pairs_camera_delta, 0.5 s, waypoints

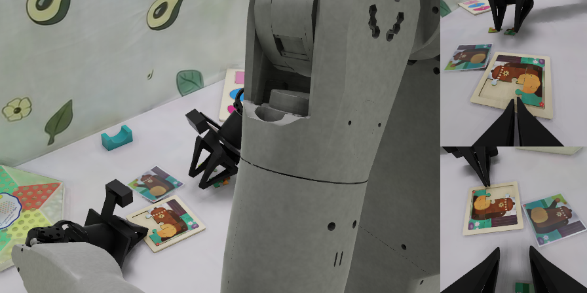R -39 59 1216, -62 78 10, -47 -47 74, 38. L -140 153 1130, 61 -4 79, 73 43 -54, 4. Camera 823, 0 -80 -61

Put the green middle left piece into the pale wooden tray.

R: position x=+49 y=-27 z=+53 rotation rx=-0.3 ry=+3.1 rz=+2.1 grip=+1 | L: position x=+1 y=+2 z=+0 rotation rx=-0.7 ry=+0.0 rz=-0.3 grip=-1
